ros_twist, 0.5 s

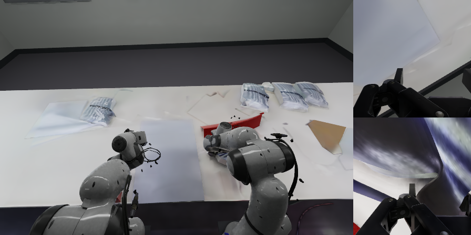R 515 -279 33, -1 1 -100, -84 54 2, 59. L 541 269 272, 64 -2 -77, 48 79 38, 89. Camera -47 33 1131, 65 -2 -76, -5 -100 -2

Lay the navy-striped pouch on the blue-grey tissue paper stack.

right_twist: {linear: {x: -0.031, y: 0.114, z: 0.000}, angular: {x: 0.00, y: 0.00, z: 0.00}}
right_gripper: {position: 0.024}
left_twist: {linear: {x: -0.052, y: 0.097, z: 0.034}, angular: {x: -0.04, y: 0.08, z: 0.20}}
left_gripper: {position: 0.089}
